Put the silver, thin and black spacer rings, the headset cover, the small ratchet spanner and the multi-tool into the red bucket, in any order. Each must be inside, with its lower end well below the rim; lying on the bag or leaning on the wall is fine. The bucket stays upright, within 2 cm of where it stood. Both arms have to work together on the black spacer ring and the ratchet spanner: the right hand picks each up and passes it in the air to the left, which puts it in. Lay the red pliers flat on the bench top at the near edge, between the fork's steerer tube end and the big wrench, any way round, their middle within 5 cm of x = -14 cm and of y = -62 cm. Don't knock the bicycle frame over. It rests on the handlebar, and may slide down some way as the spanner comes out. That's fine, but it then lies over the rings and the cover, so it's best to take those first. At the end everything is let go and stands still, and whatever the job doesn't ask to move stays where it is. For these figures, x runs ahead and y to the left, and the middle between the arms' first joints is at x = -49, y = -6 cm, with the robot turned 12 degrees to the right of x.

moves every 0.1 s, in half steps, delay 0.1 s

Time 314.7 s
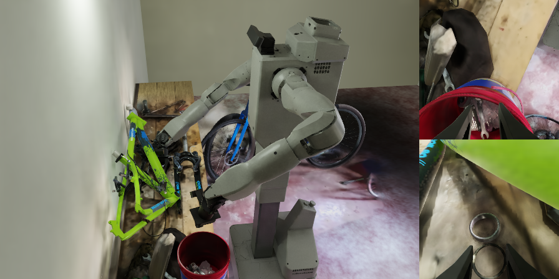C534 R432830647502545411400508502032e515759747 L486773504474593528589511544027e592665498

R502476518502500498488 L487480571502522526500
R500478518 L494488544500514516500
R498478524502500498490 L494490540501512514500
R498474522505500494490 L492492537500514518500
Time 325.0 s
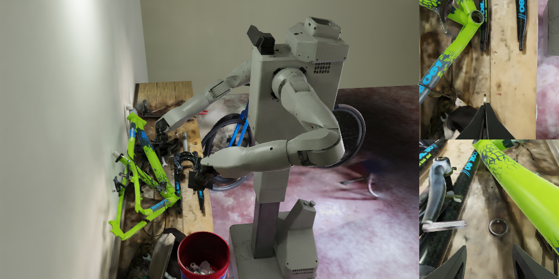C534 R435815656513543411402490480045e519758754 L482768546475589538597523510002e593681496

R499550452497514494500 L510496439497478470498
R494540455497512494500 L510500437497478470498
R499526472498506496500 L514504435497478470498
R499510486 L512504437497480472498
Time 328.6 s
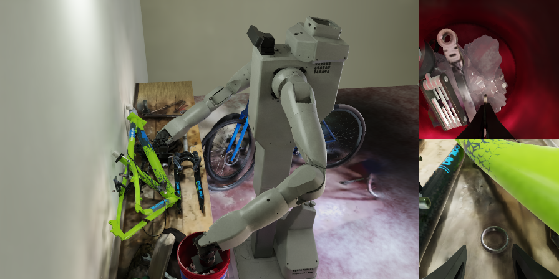C534 R435825647507541409401493489045e520764745 L495810478505596528591484539002e586724504

L498502504
L500502504
L499502506
L500504504
L500504502
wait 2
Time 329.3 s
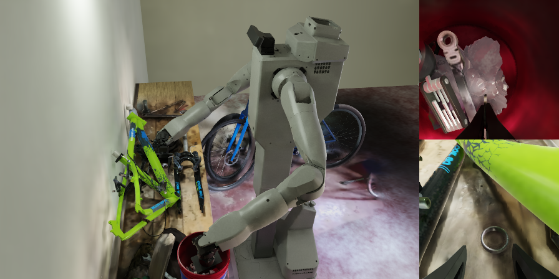C534 R435825647507541409401493489045e520764745 L494811479505596528591484538002e586724504

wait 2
R495508493500504498500 L500498500500500502518
R489516485500508496500 L500498500500500502518
R492518477500508496500 L502500500500500500515
R497516466499504494500
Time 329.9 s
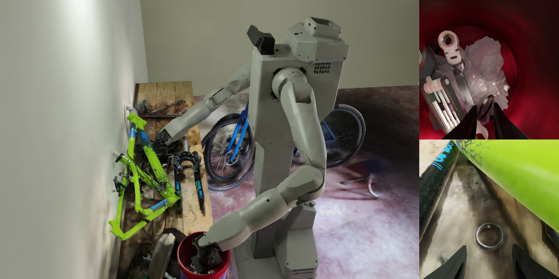C534 R433826646504541409400494493045e520764743 L494811479504596528591485538018e587724504

R501510468496502496500 L495470506497498506500
R502508474 L489442515497494510500
R504506480496500498500 L491422513495494512500
R501504486 L500446502495496508500
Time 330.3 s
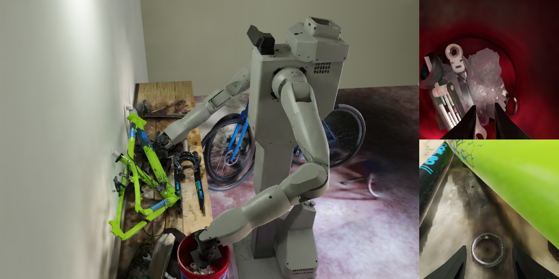C534 R433828642504541409400496494045e519765739 L492804482499596528591490540019e589718502

R501504488 L503452506495496506500
R501504486 L500454518497494508500
R501504490 L504468520
R503504490 L502460504496498502500
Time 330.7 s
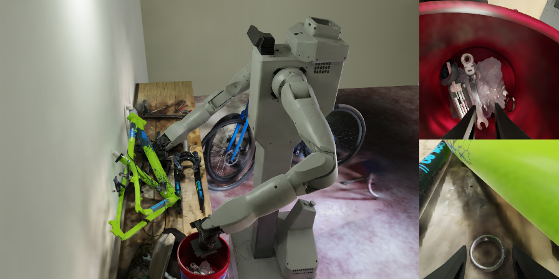C534 R433829640504540408400497495045e519766738 L491794485491596526590496543019e593704498

R503502490 L496468504498494504500
R503502490 L503478508
R503500490 L501474510498498502500
R503500492 L499474512498498504500
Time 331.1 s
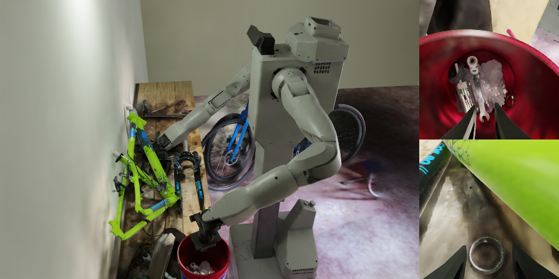C534 R433829640503539408400496495045e519766737 L489788486487596525589500546019e593692496

R501500494 L498462518498498504500
L495462512
L495474506498498502500
R500502500500500498476 L490466519499498506513
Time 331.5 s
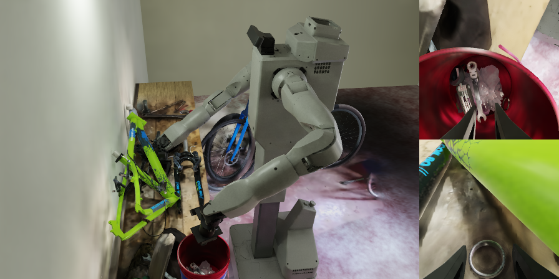C534 R433829639504539408400497494045e519766737 L489782489485596524588502547019e592680496

R500502500500500498476 L490458537501496508513
R498502500500502500487 L489446555501500506508
R500500502500502500489 L473438554499500512500
R499492514502500502489 L480456562501504514500
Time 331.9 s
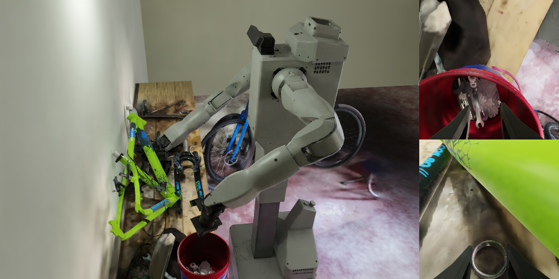C534 R433829639504539408400497494034e519766737 L487776496480595525587506548030e592671497

R497484528502500504489 L492474568503510512500
R500476540501494508490 L489480571504516516500
R501476550503492512490 L487484575504518522500
R503472553505490515490 L489486575504520524500
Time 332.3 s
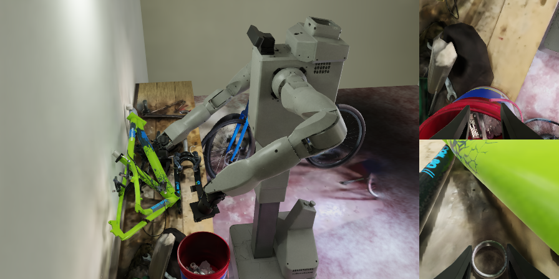C534 R433827642504540408400494493034e520765741 L485771509472591529590514542030e593665498

R505466549505490513490 L489488573502524526500
R505456549507488511490 L487490573501526530500
R503448551507486511490 L491494573501526530500
R497436550505486507490 L493496576503526528500
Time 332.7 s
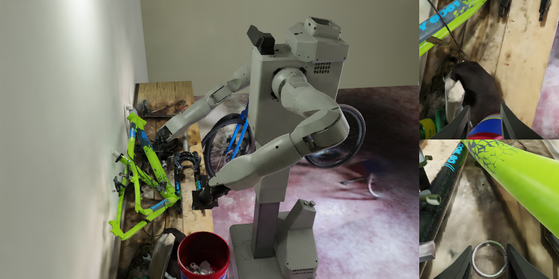C534 R435821650507543410402488486034e520762749 L482769524459584536591532527030e595663498

R493430550504486504490 L491496575503526530500
R499424534498486498490e494480526 L490498567504522526500
R506418519495486493490e495486516 L496504564504520522500
R513426507493488491490 L495502554502518520500
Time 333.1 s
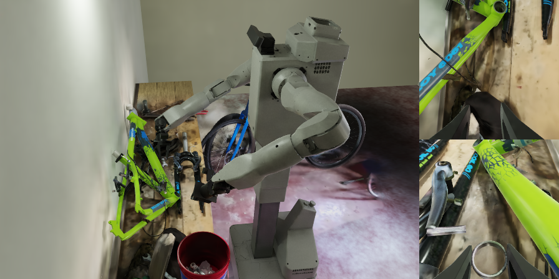C534 R435808658515545412404487477034e519757756 L481769537451575544586549513030e596665498

R529440487493486489490 L494502560502520522500
R535446471491488489490 L491500569503524528500
R540450460491490489490 L490504579505526531500
R545454452491490489490 L494508582505526529500
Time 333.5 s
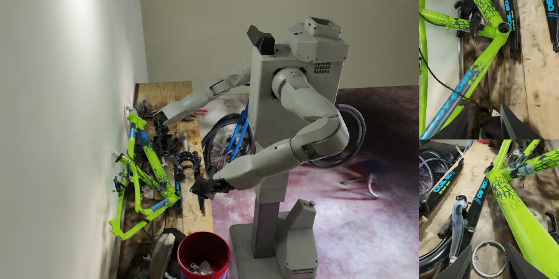C534 R440797655525539411405493470034e518756756 L479769548445566552577564500031e596671497

R547460446491488489490 L492506582505524529500
R548464442489488489490 L492504582503524528500
R550464442489490491490 L492504580503524528500
R552466443491490491490 L492502582505526529500
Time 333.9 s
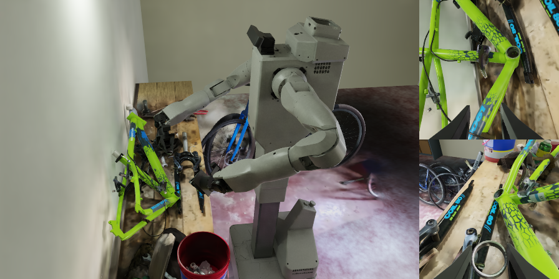C534 R447790645532532411406498465034e518757754 L478770562443554563561578488031e595684496

R549466444491488491490 L492504580505524529500
R545466444489488491490e505522468 L490504579505524529500
R546464442489488491490e507524465 L490504579506522527500
R550466438489490491490 L488500579506520525500
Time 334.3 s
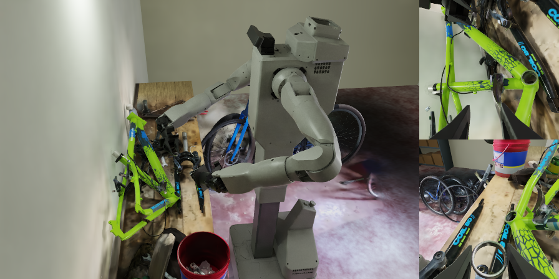C534 R455784634539525412409501460034e518760749 L477771578447542573542589480031e594699497

R548466440487490493490 L489500577504516522500
R548464442487488493490 L488498579504516520500
R529476465490492495490 L491496549505508513500
R527476468490492495490 L492494545505506507500
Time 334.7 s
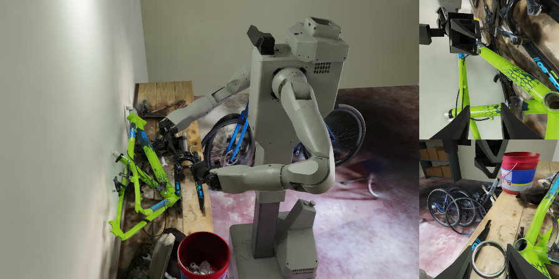C534 R463779623545517413411503455034e519763743 L476772592450533580526594477031e593714501

R527478470490492495490 L492500541501504506500e496550518
R527478468490492495490 L491498547501504506500e494556522
R520482478492496497490 L497500534
R513488491 L505510529500502500500
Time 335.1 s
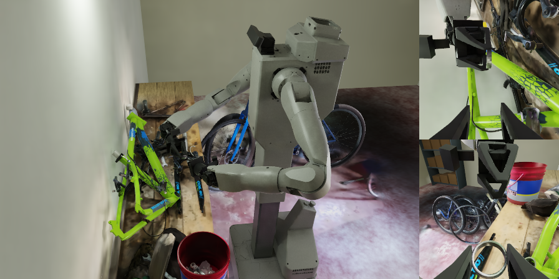C534 R467776617549512413413503451034e519765739 L473770599451530582521595478031e591723504

R506494501 L500506522
R502498504 L498502524500502502500
R502496504 L496500524
R502496504 L496498520
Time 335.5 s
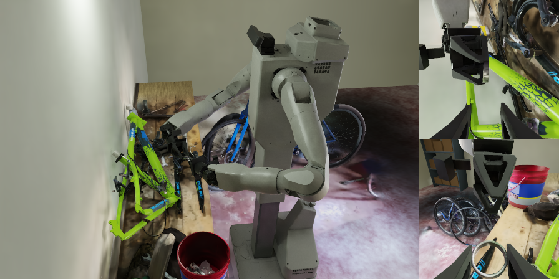C534 R468775616549511414413503451034e519766739 L474772603452530582521595477031e591727505

R502498504 L496498518
L496498518502500502500
L496500518
L499500512
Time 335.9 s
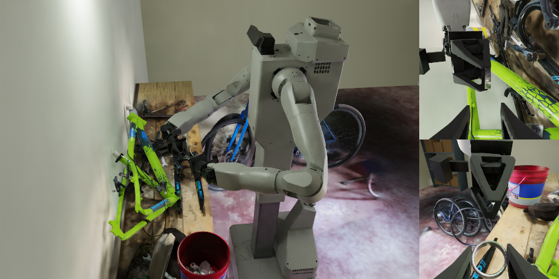C534 R468775616549511414413503451034e519766739 L473772606452530583520595477031e590729506

L499498506
hold
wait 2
L491504513
L483508527
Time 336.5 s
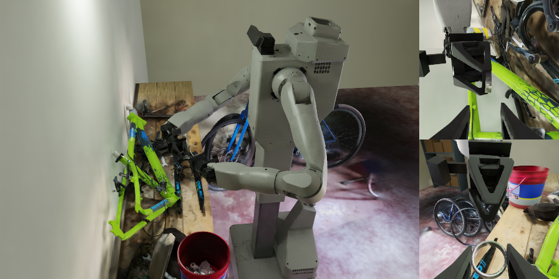C534 R468775616549511414413503451034e519766739 L473772607452529583520595478031e590731507

L480508538
L480510540
L478510536
L477510536
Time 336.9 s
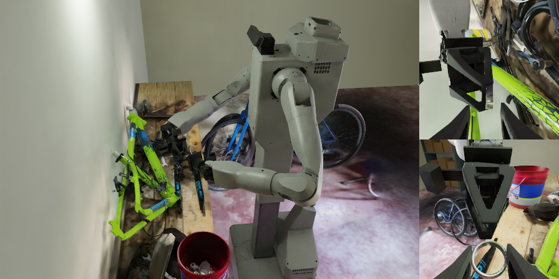C534 R468775617549511414413503451034e519765739 L470774614453529583520595477031e587738511

L484504523500500502469
L493500509500500502469
L498498500500500500482
L498496498502500500493
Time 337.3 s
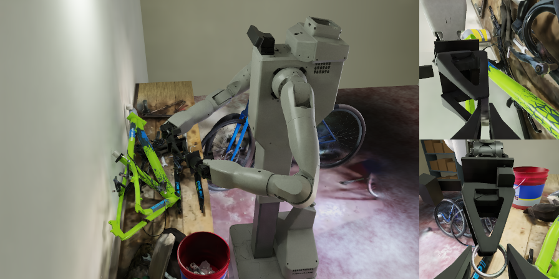C534 R468775617550510414413503450034e519765739 L468776618453530583520595477008e584743514

L498498498502500500493
L498496498502500500493
R500500500500500500514 L498496500
R498500500500500500513
R490508517502500500510 L510492481
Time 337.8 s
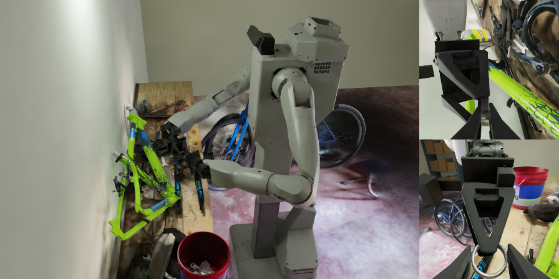C534 R468775617549510414413503451040e520765739 L468776618452529583519595477008e585742514

R481512532 L524492462
R485516557504508498500 L524494438495494491493
R491520571506518497500 L521502428494490481493
R500518580509522495526 L517502425492488477493
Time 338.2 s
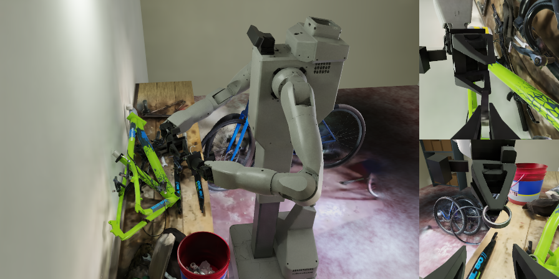C534 R466776623547511412412503453045e521765743 L470773610451530582523595479008e588734509

R508526581509520493526 L515502423492486477493
R511522577509520493516 L517500423491484473493
R509520575509520493500 L519502423491482469493
R507518577509520495500e558494566 L519502425489480467493
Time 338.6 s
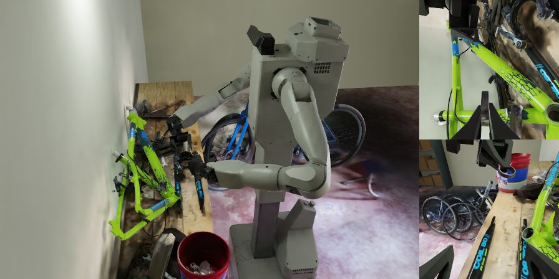C534 R467780637534515407406508467071e531764758 L472771595449541575541589479008e591719502

R507518577509520495500e560492562 L517502427489480467493
R511522575509520493500 L519500429489480467493
R515526574509520493500 L517498431489480467493
R511522575509522493500 L517498431489480467493
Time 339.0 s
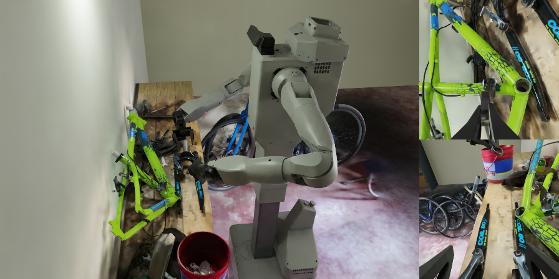C534 R467783652521519404403512481071e541761770 L475771581450557565563576482008e593703498

R509518577509522493500 L514498433491480467493
R509518577509520493500 L514496433491480467493
R509520575509520493500 L510494433491480467493
R511520575509520493500 L510494433491478467493
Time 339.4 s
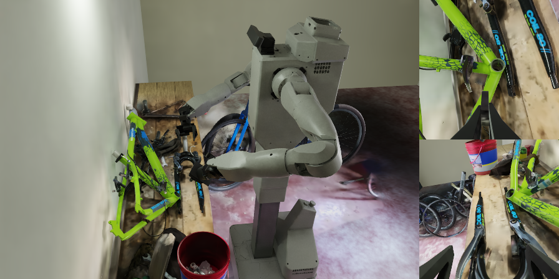C534 R468786666507524403401516497071e551756782 L478770569457571555581557489008e593691496

R511520575509520493500 L509496431491478467493
R511520575509520493500 L512496435491480467493
R511520575509520495500e550464543 L510494435491478467493
R511520575509520495500e550462541 L510494435491478467493
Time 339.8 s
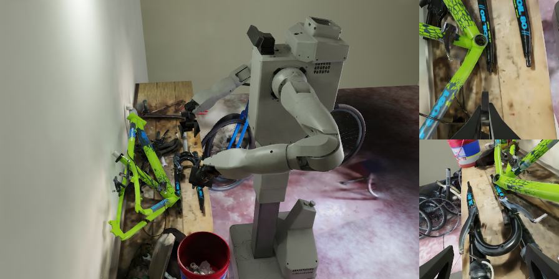C534 R469789680494529405403520512071e559748792 L481769556468583545593536499008e593686496

R513522574509522493500 L510494435491478467493
R515524572509520491500 L510496435493478467493
R515522574509520493500 L510498437493478467493
R509518575509520495500 L510500437493478467493
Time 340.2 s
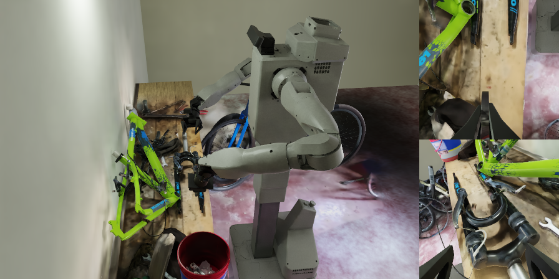C534 R470792694481535408406522528071e568740799 L483767543483592535598513513008e593686496

R511518575509520493500 L510500437495480469493
R513520574509520493500 L510500433495480469493
R513520574509520493500 L511500431495480471493
R513520574509520493500 L508502432496482478493
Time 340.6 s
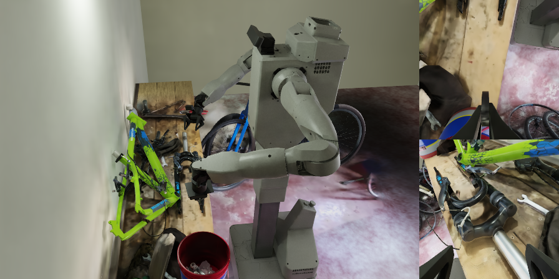C534 R470795709469541414412523542071e572728806 L486767529500596530596492526008e591692496

R511520575509520493500e516438526 L510504433496486480493
R513520574509520493500e510436523 L513504429498490484493e496526504
R515522576509520493500 L511504431499492490493
R519526578509520491500 L519516429501494490493
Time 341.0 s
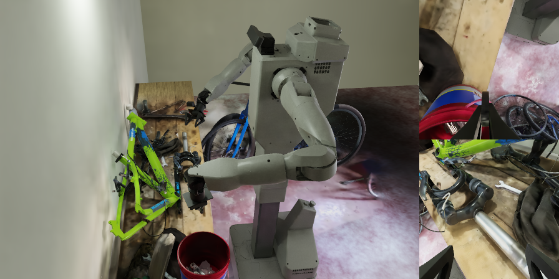C534 R470797723458546421420522556071e574716811 L486765516507596527592483535008e590697497

R517526580511520491500 L527526426499496490493
R509520575511520495500 L519526429
R509520575511520495500 L519526431
R511520575509520493500 L518536435
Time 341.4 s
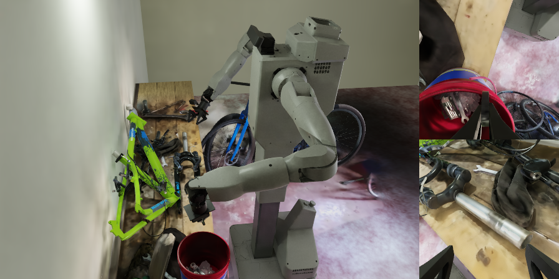C534 R472801737449551431430522568071e570699815 L489768502510596527591480537008e590697497

R509520579511518493500 L520546438
R507518579511518493500 L519558448
R501514576511520495500 L518568460502502498493
R501512576509520495500 L515574467
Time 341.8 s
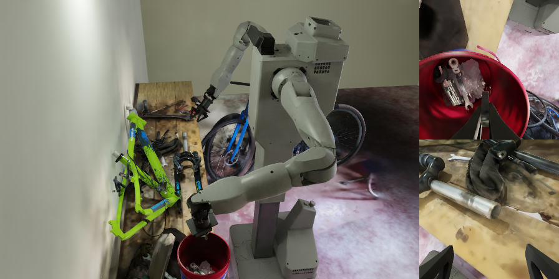C534 R474804751443557442441521578071e562686815 L492775490510596526591481537007e590700497

R501512574509520495500 L515576471
R499512578510522497500 L512578477
R495508576508522499500 L510576481
R495508574508520497500 L507576485
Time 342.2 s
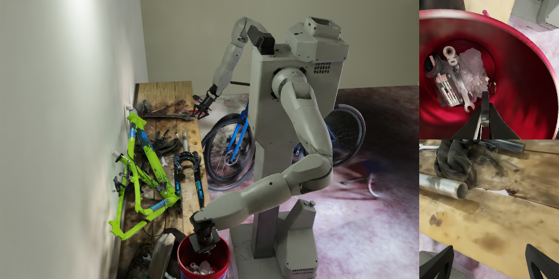C534 R476808766437563454454518587071e559679814 L494789483511596527591480537007e589709499

R497510576509522495500 L505576486
R497510576508522497500 L505574488
R497510576508522497500 L505572492
R499512576508520497500 L503564494
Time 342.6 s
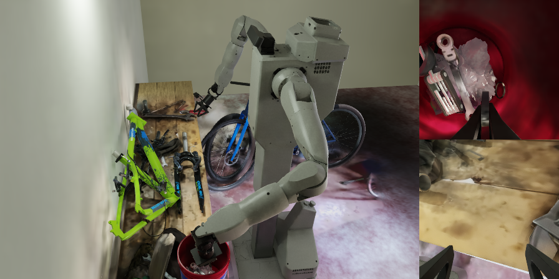C534 R477811780434567467468514593071e558676814 L495803479510596527591480537007e586719502

R501512576508520497500 L502558496
R499510578510522497500 L500536500e489514507
R499512576511522495500 L500516504e494498499
R499510574509522495500
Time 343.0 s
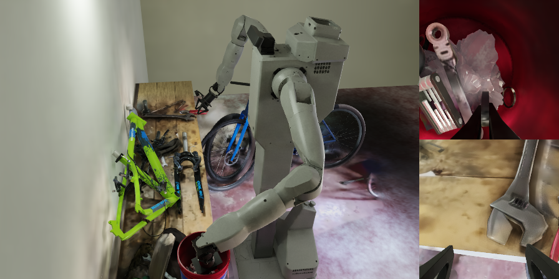C534 R478814795432570481482509598071e558676814 L497813478511596527590479537007e584724504

R501512576508522497500 L497488494
R501512570506520497500 L500494496
R501512558504516496500
R501510548504512498500 L502504504
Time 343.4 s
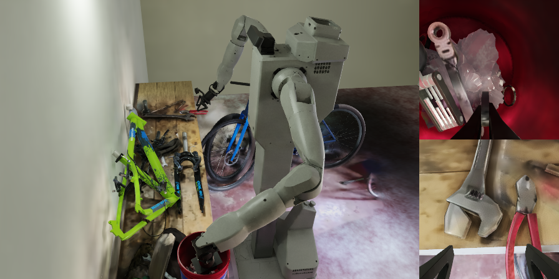C534 R478816809432573493495504600071e559676814 L496812477511596527591480537007e584723504

R501506528502508500500 L502502502
R502506524502508498500
R500506522502510498500
R500504526502510498500
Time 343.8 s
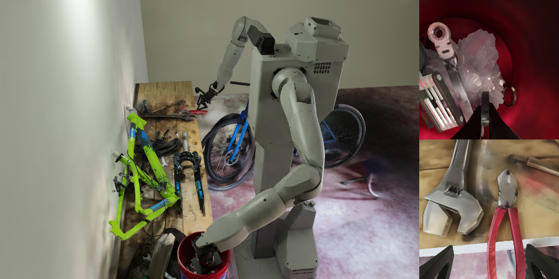C534 R479817815433574499500502600071e559677814 L496812477511596527591480537007e584723504

R500504520502508500500
R498504518
R500504516500506500500
R500504516500506498500
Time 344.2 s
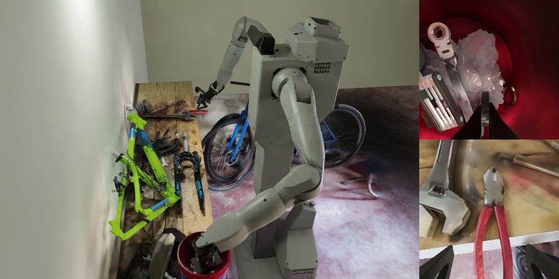C534 R479818818433574503504500600071e560678814 L496812478511596527591480537007e584723504

R500504516502506498500
R499502512 Le498490496
R499502506 Le498490496
L498496498
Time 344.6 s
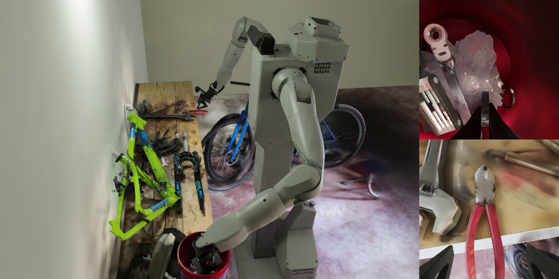C534 R479818821434575505506499600071e560678814 L497813478512595527591478537007e584723504

L494492495
hold
L502504502
L500504502
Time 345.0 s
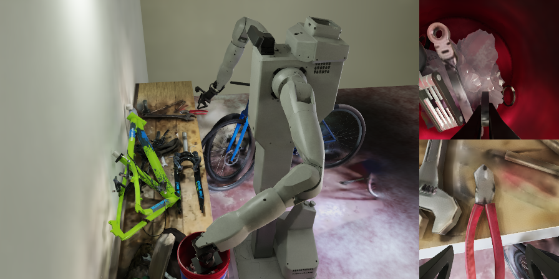C534 R479818821434575505507499600071e560678814 L496812478511596527591479537007e584722504

hold
hold
hold
hold
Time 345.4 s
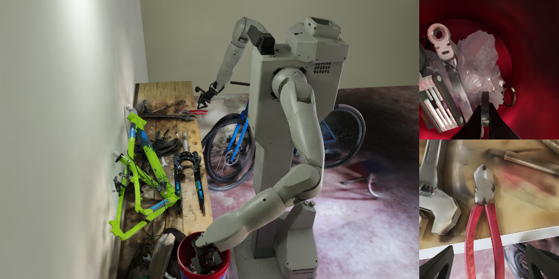C534 R479818821434575505507499600071e561680815 L496812478511596527591479537007e583722504

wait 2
R496520496500498500500 L500500500500500500518
R493540489500496500500 L500500500500500500518
R497548488 L500500500500500500516
R509550491
R512540497 L495472508499496508500
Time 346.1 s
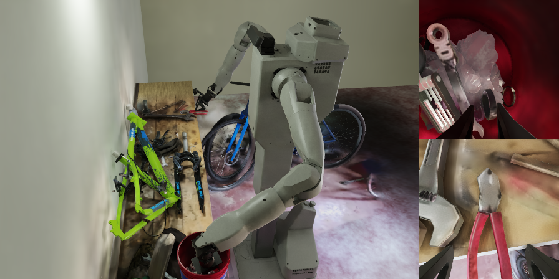C534 R476823819433574504506500600071e565688815 L496812478511596527591479537024e584721503

R504528498 L489442515498492516500
R498520498 L495422514496492516500
R496508502 L507448495495496508500
R498504498 L508456501495496506500
